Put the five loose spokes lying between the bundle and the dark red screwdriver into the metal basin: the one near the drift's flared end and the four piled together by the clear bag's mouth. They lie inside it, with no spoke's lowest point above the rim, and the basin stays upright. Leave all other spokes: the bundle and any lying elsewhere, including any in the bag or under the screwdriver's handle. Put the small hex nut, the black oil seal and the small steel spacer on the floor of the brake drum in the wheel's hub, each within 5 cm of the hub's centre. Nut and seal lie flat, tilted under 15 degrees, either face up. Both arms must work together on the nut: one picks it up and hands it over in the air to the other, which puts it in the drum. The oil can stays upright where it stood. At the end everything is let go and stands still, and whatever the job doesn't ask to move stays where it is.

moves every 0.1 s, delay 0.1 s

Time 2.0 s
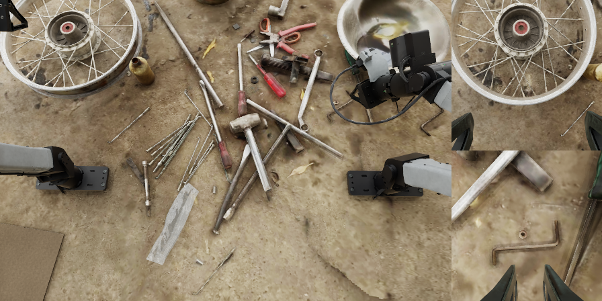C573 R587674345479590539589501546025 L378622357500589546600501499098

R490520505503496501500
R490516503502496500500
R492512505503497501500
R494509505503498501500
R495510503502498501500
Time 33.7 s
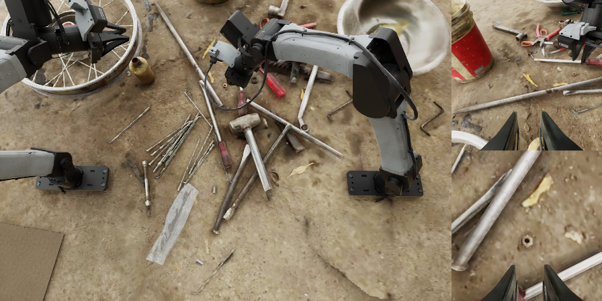C573 R499687363462591516540501592024 L435645370581538545540522411021

R494495500503495504500
R496495500502497504500
R496495500502498504500
R497495500501498503500
R497496501
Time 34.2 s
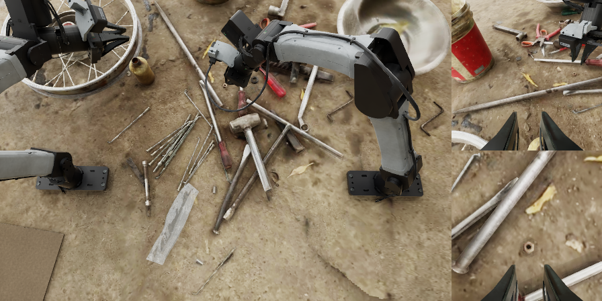C573 R498686363458589516536500593024 L435645370581538545540522411021

R499498501
hold
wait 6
R498507499500502500500
R495514499
R494519500500503499500
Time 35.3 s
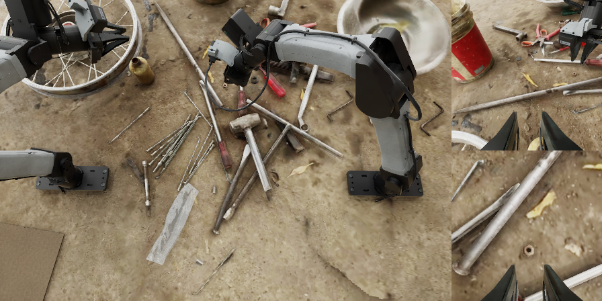C573 R497685364456588516535500594024 L435645370581538545540522411021

R494523500500503499500
R496523500499503498500
R498527499499503497500
R498531498498503496500
R498534498498502496500
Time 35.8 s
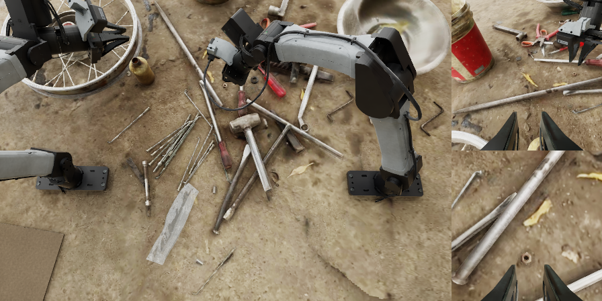C573 R496685365453586519537499593024 L435645370581538545540522411021

R499537497498502495500
R499535496498501495500
R500534496498501495500
R499535495498501495500
R499534495497501495500
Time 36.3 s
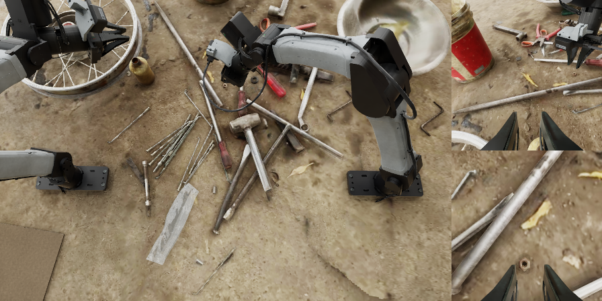C573 R495688366453586519537499593024 L435645370581538545540522411021

R500533494497501495500
R501530494497501495500
R500527495498501496500
R500526495498501496500
R501526494498501496500
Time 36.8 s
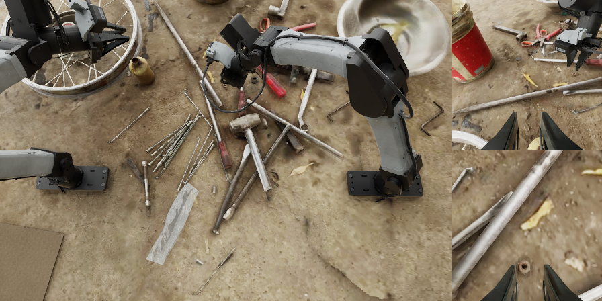C573 R495690366454587519537499593024 L435645370581538545540522411021

R502524494498501495500
R503516496498501496500
R501505500
R501498502
R500496502
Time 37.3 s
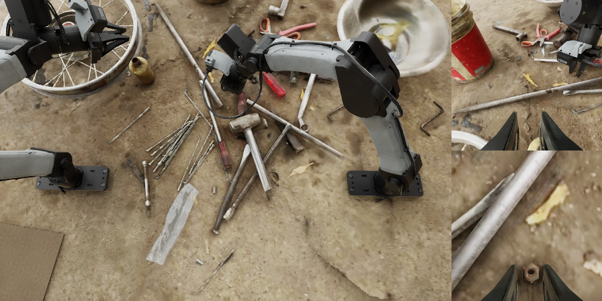C573 R495697364458589517538500593024 L435645370581538545540522411021

R500496501
R500496501
R499496502
R499496502
R499496502
hold
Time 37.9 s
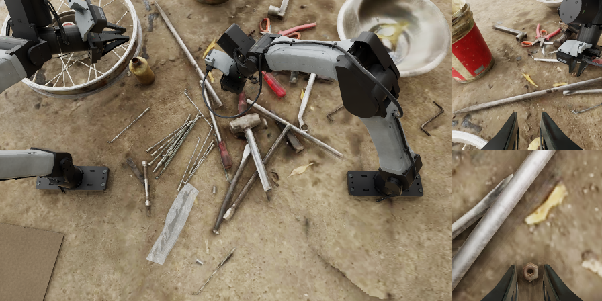C573 R495697364458589517538500593024 L435645370581538545540522411021

hold
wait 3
R499499500500500501485 L505500498499501498500
R499499500500500501485 L511500496499503496500
R499499500500500501492 L518501494499505493500
L523503492498507491500
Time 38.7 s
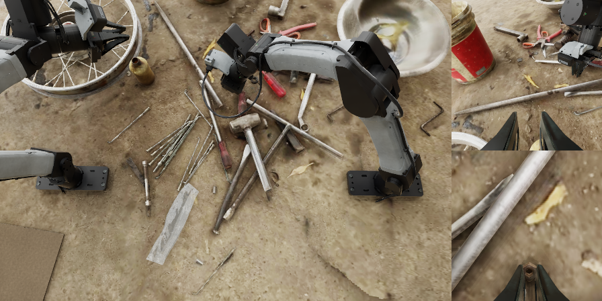C573 R495697364458589517538500593012 L436644371581537546540522411021

R500491500 L527505488497509489500
R500482499 L528504488497510489500
R500474499 L528502488497510489500
R500467499 L528500488497510489500
R500458500 L528500487497510489500
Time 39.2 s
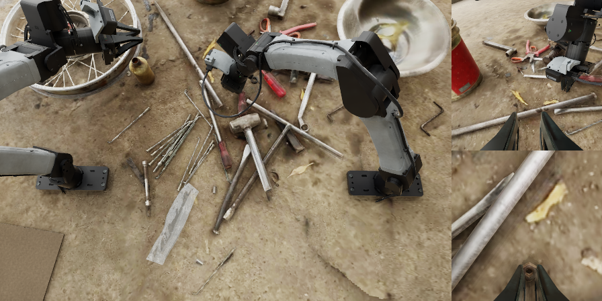C573 R495695364459590517538500593012 L446645369589527536533517407021

R501453499502500504500 L527501487497510490500
R502448498502500508500 L527501487497510490500
R504446496502500512500 L527501487496510490500
R508448495501500517500 L526501487496509491500
R510452495501500521500 L526501487496509491500
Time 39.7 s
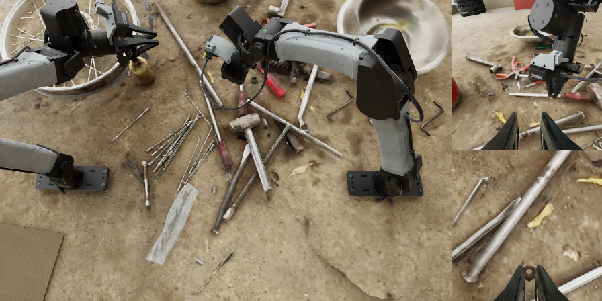C573 R496678363451585519538501593012 L457646367595518526524511404021

R508457496502500525500 L525501487496509492500
R503458497503499528500 L526502488496509493500
R499458497505497530500 L525502488496509493500
R497457498506496532500 L526500489497509493500
R497457499508494532500 L526496490498508493500
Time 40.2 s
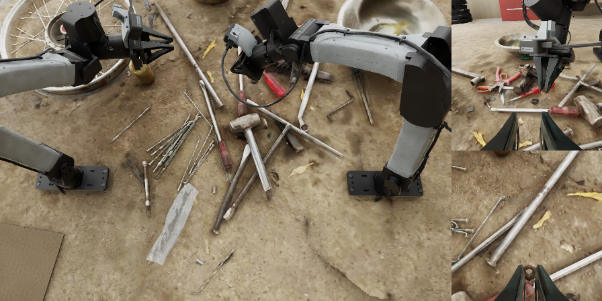C573 R503667361430569519537511592012 L467648364598511516516505401021

R497456499509493532500 L526493491498508493500
R497456498510492532500 L526492492499507493500
R497455496511491532500 L526494492498507494500
R497455495512490531500 L526496492498507495500
R498455495513489531500 L526496493498506495500
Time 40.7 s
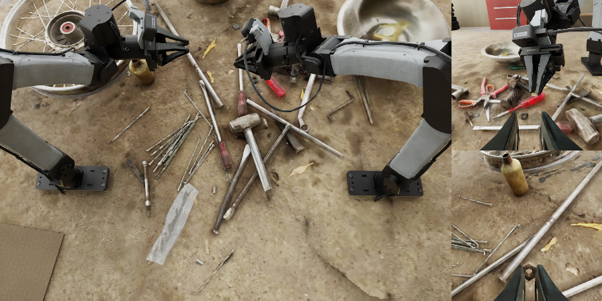C573 R505660361413545518529517594012 L476648363599506508508502400021

R498455494515488530500 L526496493498505496500
R498456492515487529500 L525497493498504497500
R497464493513490522500 L518498495498503498500
R496474493511491517500 L516499497
R496487494508492512500 L514501499
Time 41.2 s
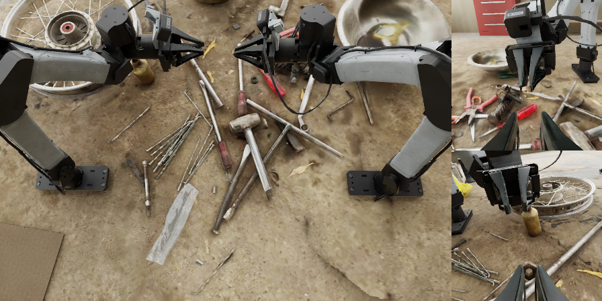C573 R505647359402514512513510599012 L485646361600502501501501400021

R497494494506493510500 L516502499498500499500
R499498496504495508500 L514502498
R498498497504496506500 L512502499
R496499497504497505500 L510502499
R494500498503498504500 L510501499499500499500
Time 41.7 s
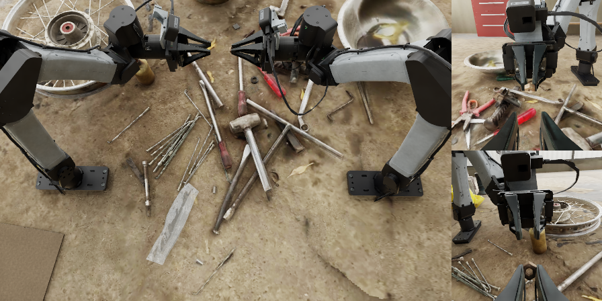C573 R503644358400502505506504600012 L489646361600501500500500400021

R492500499503498504500 L511502499
R493499500502498504500 L509502499
R494497499502498503500 L507502499
R496497498502498503500 L505502499
R496497497502499502500 L504502499
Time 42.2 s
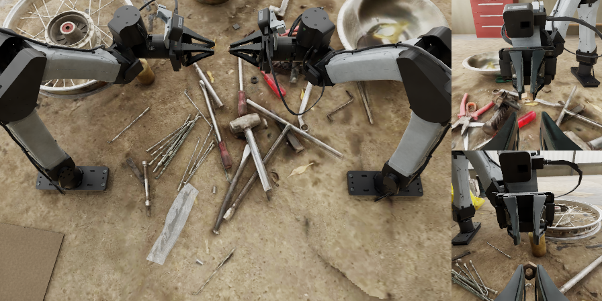C573 R502645359400500505505503600012 L491646361600500500500500400021

R497498497 L504502499
R497499498 L504502499
R497500498 L503502499
L502502500
hold
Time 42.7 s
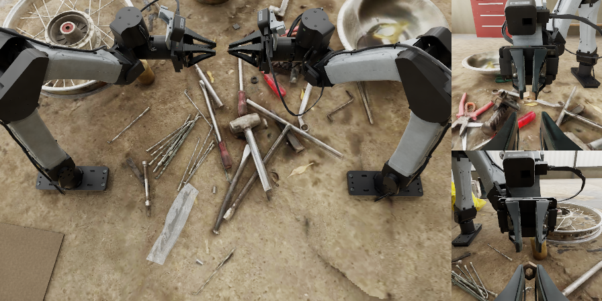C573 R502644358400498504504502600012 L492647361600500500500499400021

hold
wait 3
L504499499
L508499498
L510500498
L510501498
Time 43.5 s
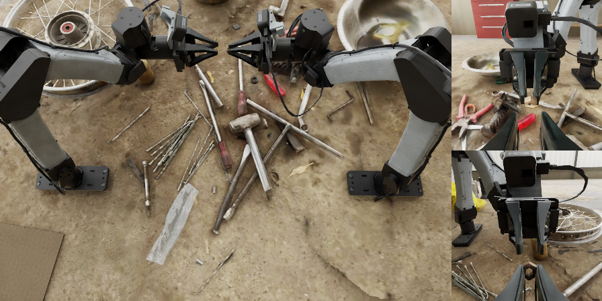C573 R502644358400498504504502600012 L494646360600500500500500400021

L508503500
L507503501
L507503501
L507503501
L507503501
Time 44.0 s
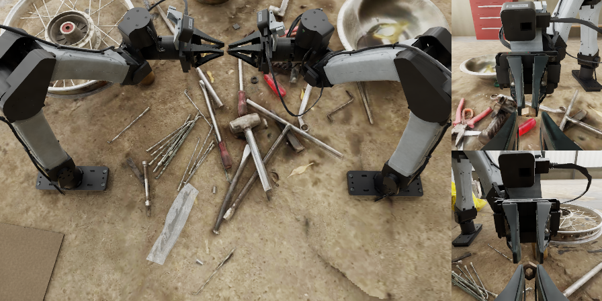C573 R502644358400498504504502600012 L497646360600499500500500400021

L507504501
L505505501
L502506501498499502500
L500506501498500502500
L500506501498500502500
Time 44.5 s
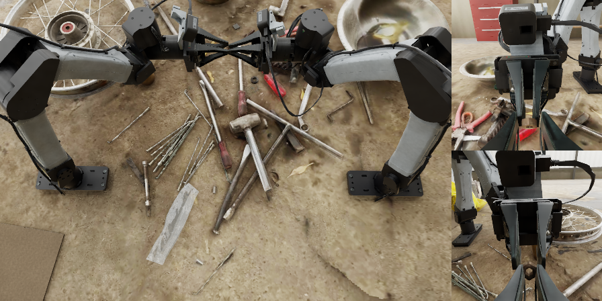C573 R502644358400498504504502600012 L499645360600498500500501400021

L500506501498500502500
L500505501
L499504500
L500503500
L499502500
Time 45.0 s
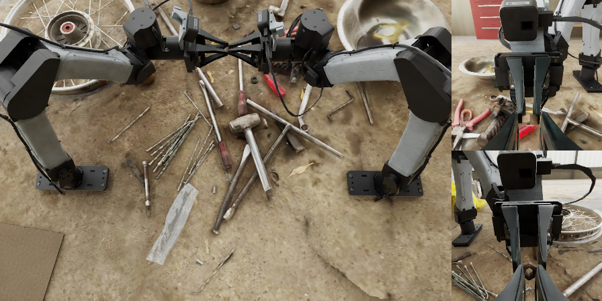C573 R502644358400498504504502600012 L500646360600499500500500400021

hold
hold
hold
hold
L500500500500500500487
